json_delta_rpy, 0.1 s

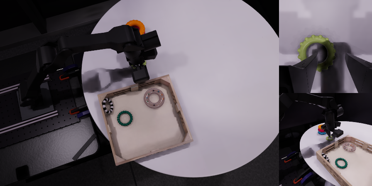R 473 -37 29, 19 -2 -98, -9 -100 0, 44. Camera 340 -409 899, 10 28 -95, 94 -33 0

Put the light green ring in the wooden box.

{"arm": {"position": {"x": 0.4, "y": 0.1, "z": -3.5}}}
